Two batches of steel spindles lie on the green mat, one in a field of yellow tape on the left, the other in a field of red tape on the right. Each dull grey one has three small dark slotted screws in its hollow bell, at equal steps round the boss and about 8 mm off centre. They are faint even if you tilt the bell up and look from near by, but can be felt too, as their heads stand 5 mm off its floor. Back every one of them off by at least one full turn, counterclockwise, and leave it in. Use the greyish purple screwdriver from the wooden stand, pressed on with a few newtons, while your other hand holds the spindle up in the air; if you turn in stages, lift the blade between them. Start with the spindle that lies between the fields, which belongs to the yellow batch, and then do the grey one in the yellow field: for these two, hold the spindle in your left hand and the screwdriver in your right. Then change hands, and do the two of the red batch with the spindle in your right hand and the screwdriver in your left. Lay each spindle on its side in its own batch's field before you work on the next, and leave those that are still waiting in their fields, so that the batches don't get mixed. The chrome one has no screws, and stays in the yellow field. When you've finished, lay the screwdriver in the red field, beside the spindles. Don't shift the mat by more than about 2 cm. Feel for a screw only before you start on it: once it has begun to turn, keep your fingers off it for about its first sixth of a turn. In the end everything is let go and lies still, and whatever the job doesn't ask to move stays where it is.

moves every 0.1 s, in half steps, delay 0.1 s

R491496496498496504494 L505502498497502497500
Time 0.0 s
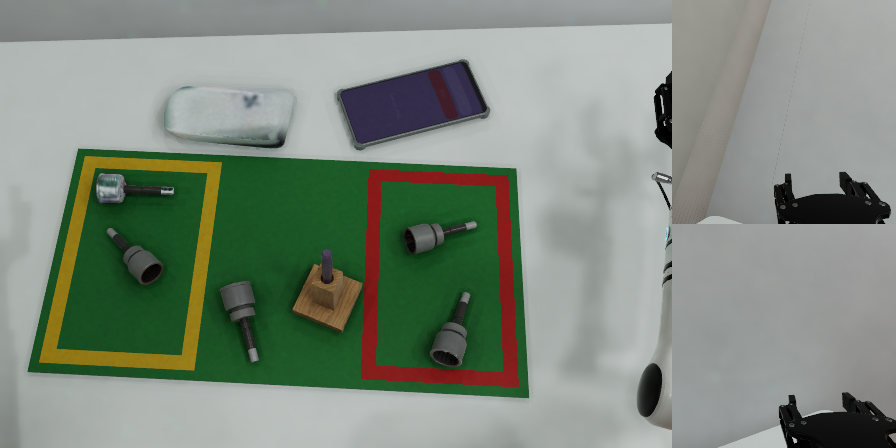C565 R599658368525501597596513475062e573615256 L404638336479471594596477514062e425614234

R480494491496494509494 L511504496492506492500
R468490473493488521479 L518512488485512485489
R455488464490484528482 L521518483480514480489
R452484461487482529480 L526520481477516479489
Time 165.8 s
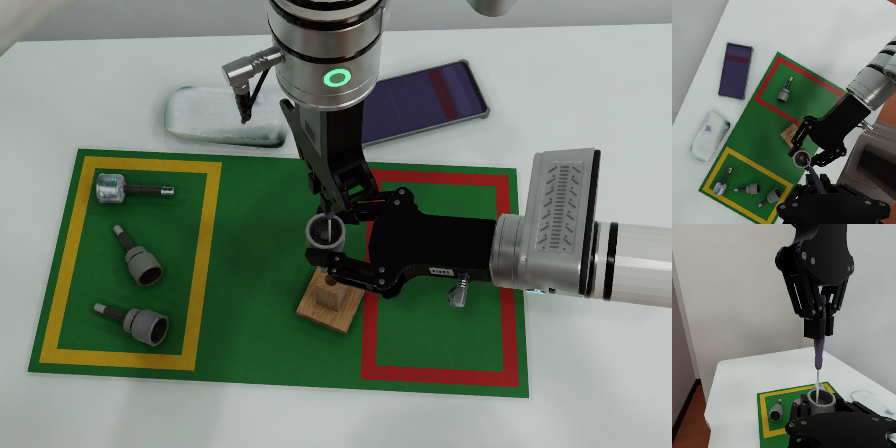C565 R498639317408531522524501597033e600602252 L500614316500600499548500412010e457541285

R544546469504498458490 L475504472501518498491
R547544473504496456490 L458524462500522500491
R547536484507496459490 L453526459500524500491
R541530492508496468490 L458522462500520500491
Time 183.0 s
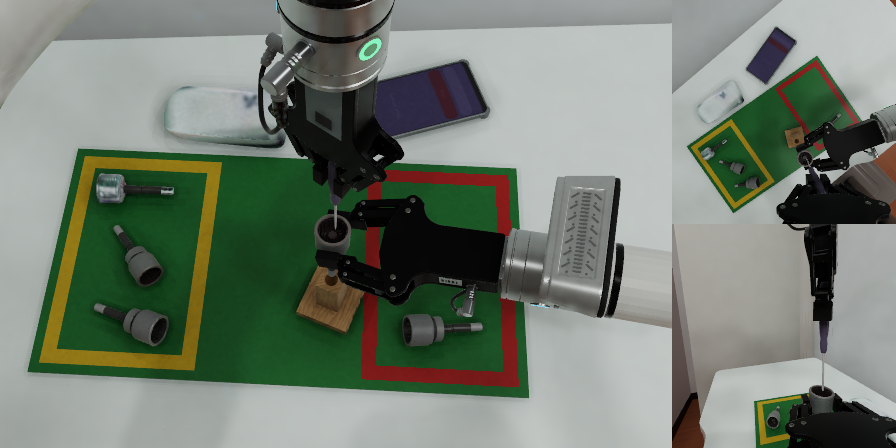C565 R500641318405519525525500597031e592609249 L501616318500600500581500441010e463541284

L507508503
L506508501
L502508501
L500508500
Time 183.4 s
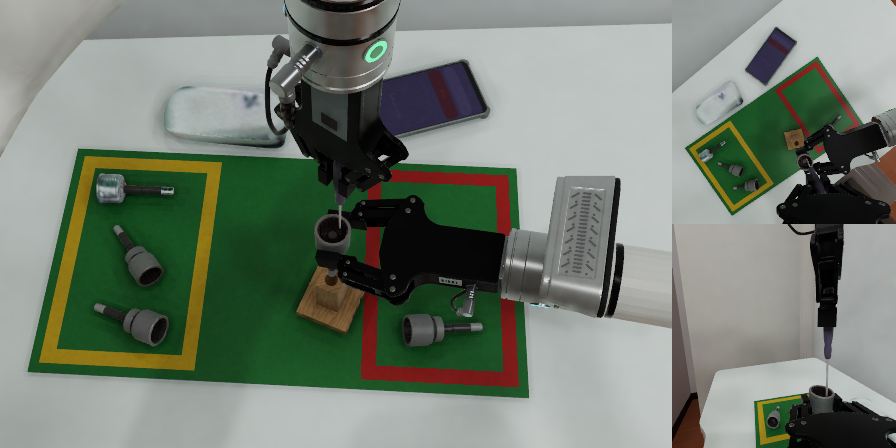C565 R500641318405519525525500597031e592609249 L503617319500600500581500441010e464542284

L500510500
L500508500
L501504498
hold
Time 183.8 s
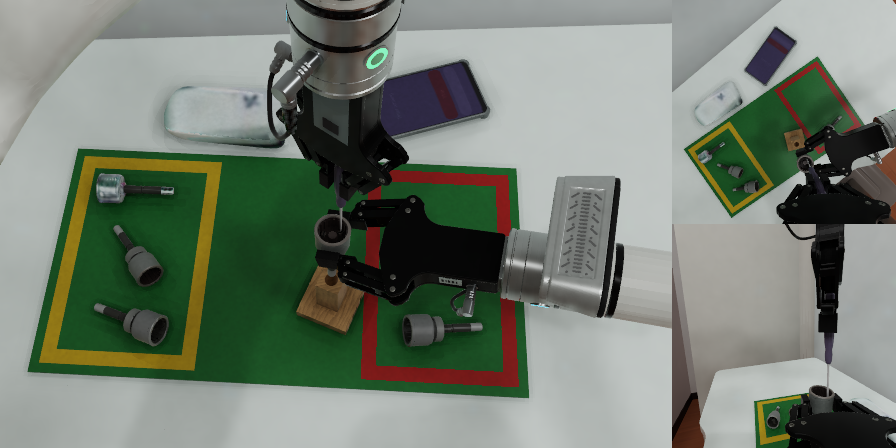C565 R500641318405519525525500597031e592609249 L503618319500600500581500441010e464543284

hold
hold
L498504499
L497508501
L497508501
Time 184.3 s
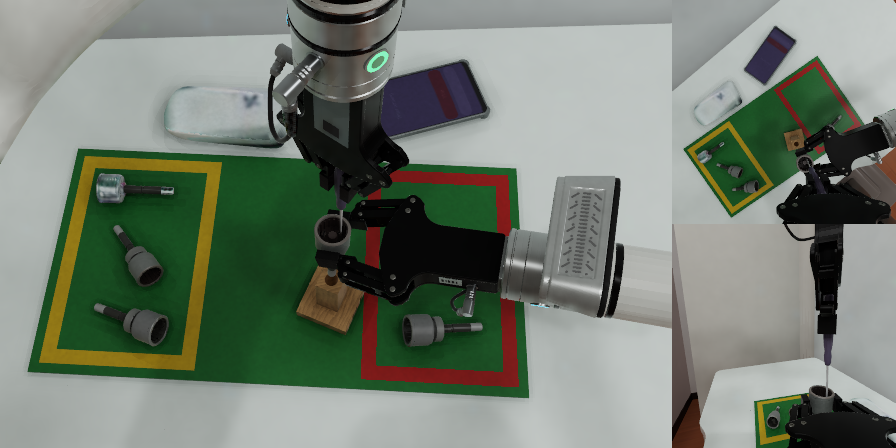C565 R500641318405519525525500597031e592609249 L503619319500600500581500441010e464543284

L497506501
L497504501
L497502503
L497502503
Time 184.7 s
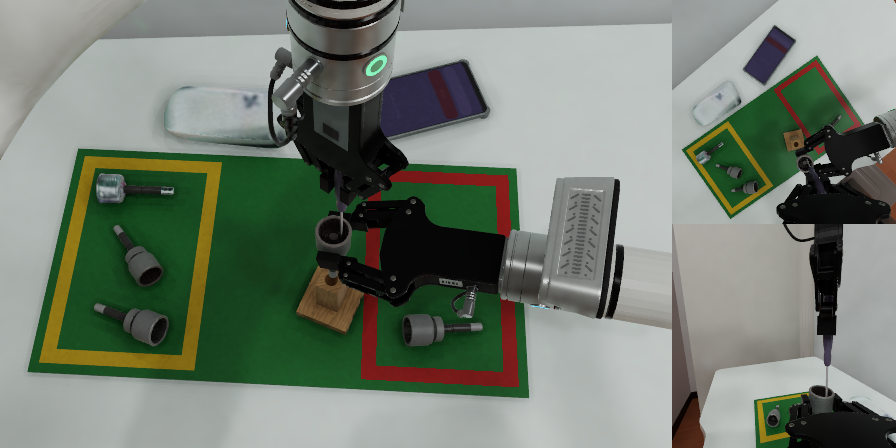C565 R500641318405519525525500597031e592609249 L503619318500600500581499441010e463543284

L497502501
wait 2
L497502503
L497502503
L497502501500452500491
L499502502500404500491
L499502502500392500491
L499502502499390502491
L499500502499392502491
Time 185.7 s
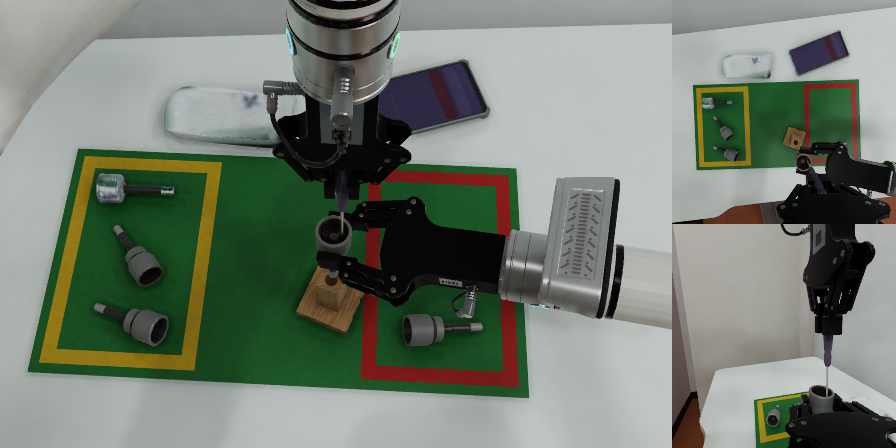C565 R500641318405519525525500597031e592609249 L503620319501600500599499515010e463543284

L499500502501392503491
L497502501502392501491
L499502502502392501491
L498502504500392500491
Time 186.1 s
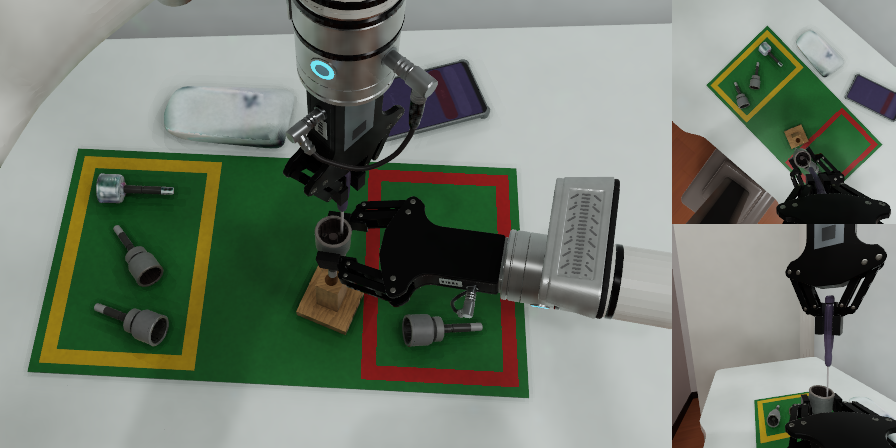C565 R500641318405519525525500597031e592609249 L503619319500600500556499583010e464543284

L498502504500392500491
L499502502499392502491
L499502502499392502491
L497502501500392500491
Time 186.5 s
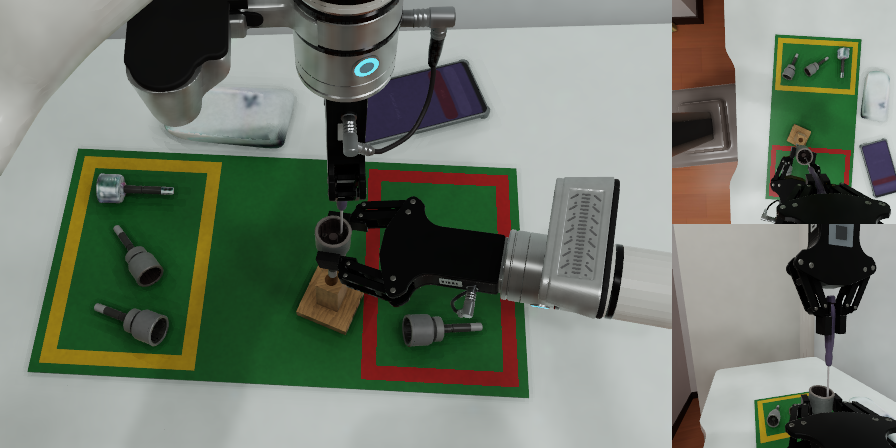C565 R500641318405519525525500597031e592609249 L503619319500600500476500597010e464543284

L497502501500392500491
L497502501500392500491
L499500502500392500491
L499500502500392500491
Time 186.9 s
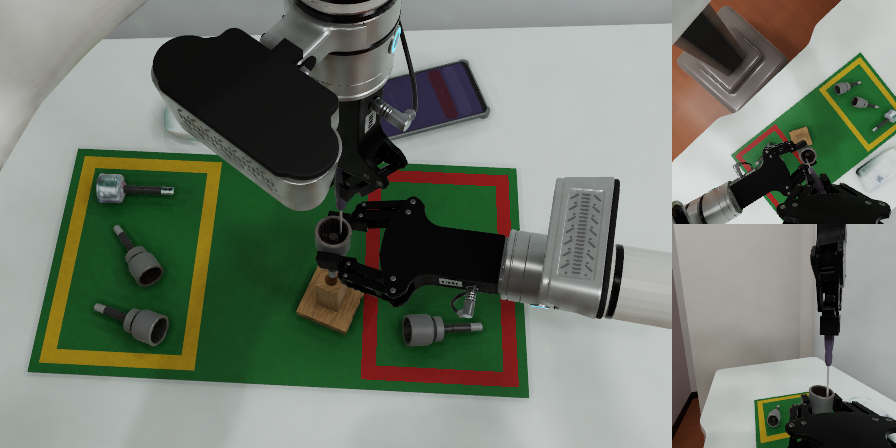C565 R500641318405519525525500597031e592609249 L503619319500600500412500547010e464543284

L497500501500392500491
L500502500500392500491
L500502500500392500491
L500502500500392500491
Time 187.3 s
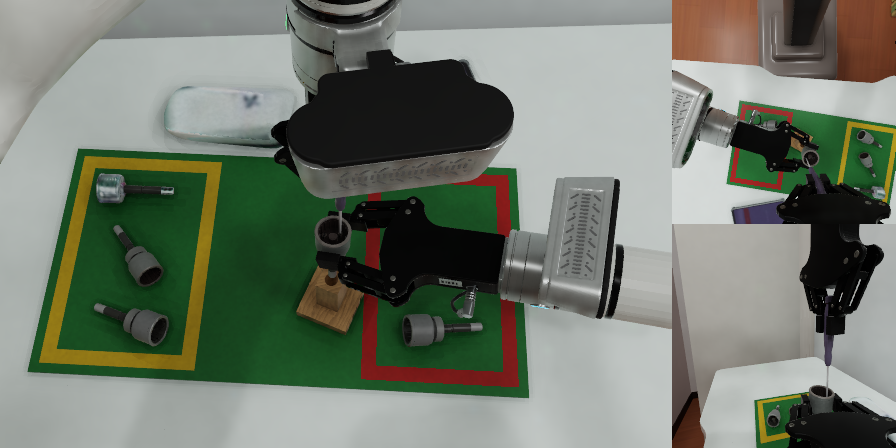C565 R500641318405519525525500597031e592609249 L503619319500600500406500466010e464543284

L500500500500392500491
L500500500500392500491
L500500500500392500491
L500500500500392500491
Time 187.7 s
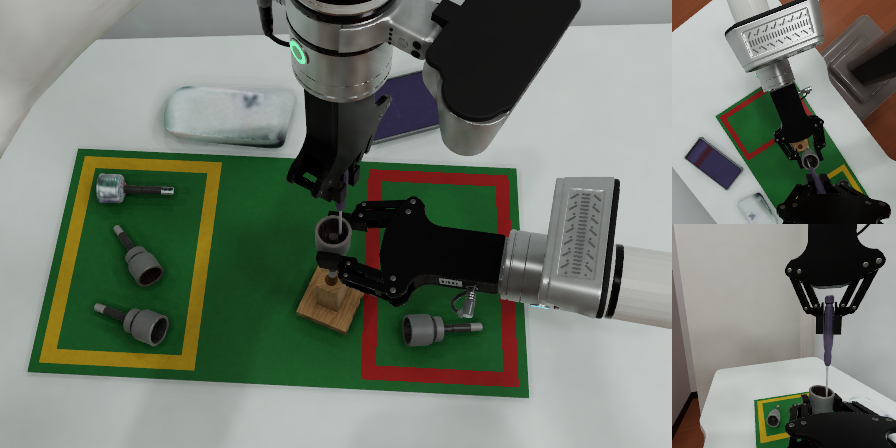C565 R500641318405519525525500597031e592609249 L502619319500600500462500408010e464542284

L500500500500392500491
L500500500500392500491
L500500500502392501491
L500500500502392501491
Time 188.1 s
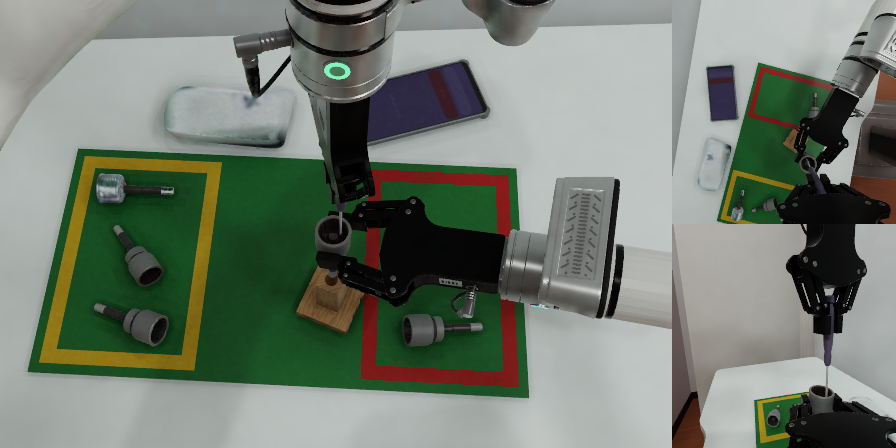C565 R500641318405519525525500597031e592609249 L503619318500600500543500410010e464542284

L502500501500394500491
L501502503500392500491
L502502501500392500491e501508503
L500502500500392500491e499508502
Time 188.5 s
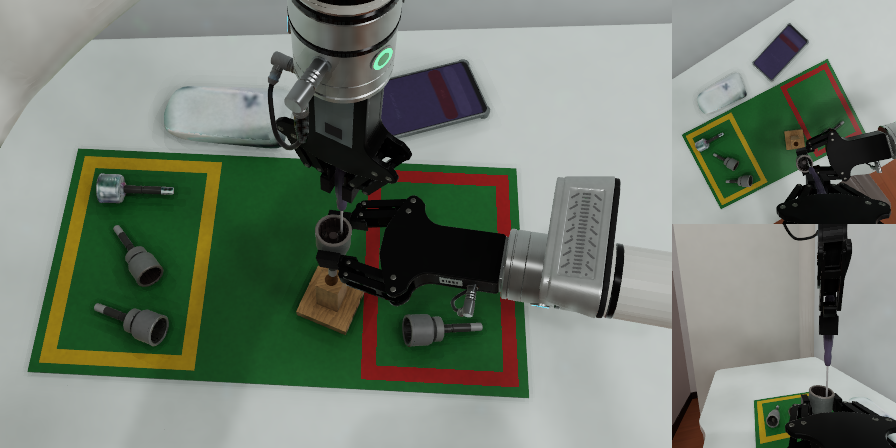C565 R500641318405519525525500597031e592609249 L503619319500600500596500471010e464542284

L500504500500392500491
L500502500500392500491
L501502503500392500491
L499502502500440500491
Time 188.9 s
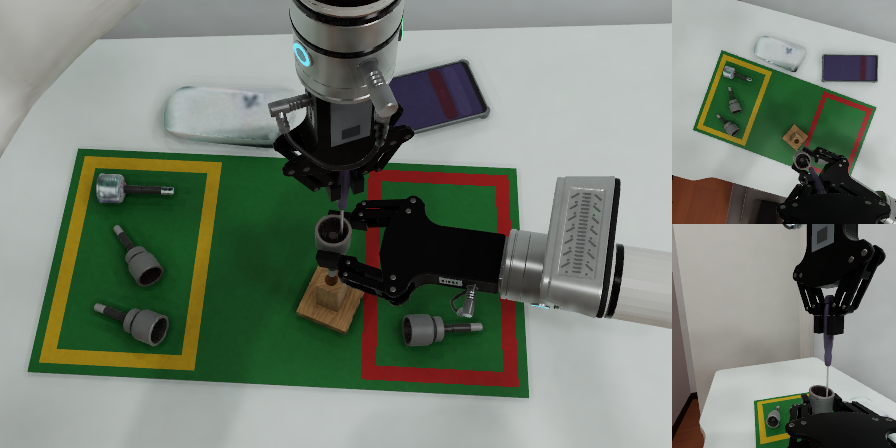C565 R500641318405519525525500597031e592609249 L503619319501600500586500551010e464543284

L500502500500488500491
hold
hold
hold
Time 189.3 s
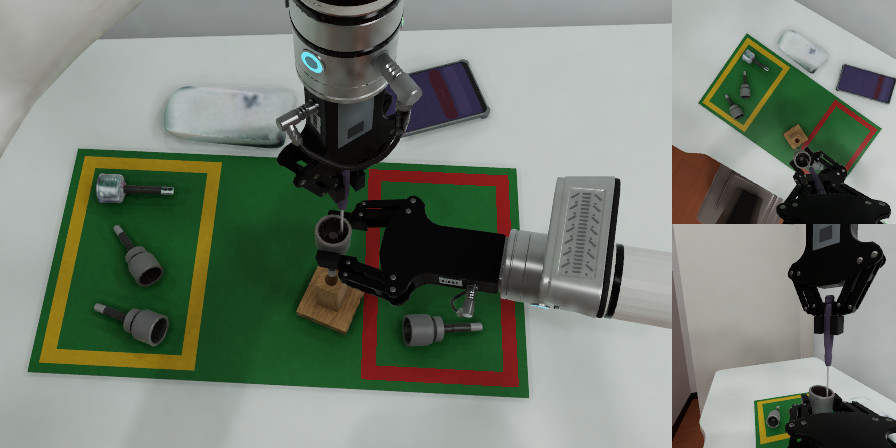C565 R500641318405519525525500597031e592609249 L503619319500600500583500556010e464542284

L500490500
L500476500
L498480499
R505510504 L496490498
R505510504 L492498494500514500491
